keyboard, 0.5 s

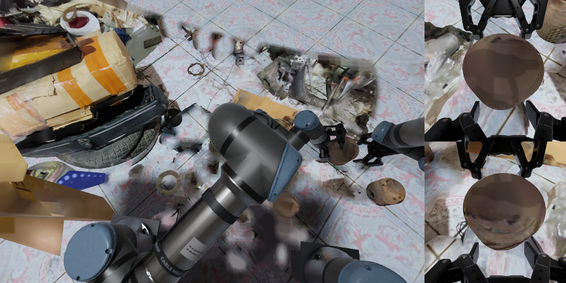R 568 961 322, -57 82 7, 14 1 99, 74. L 458 957 340, 57 82 -8, -13 0 -99, 74. Camera 1002, -6 92 38, 100 7 0

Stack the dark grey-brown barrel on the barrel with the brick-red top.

R> a2 r3 w1 x1 L> d4 r5 s1
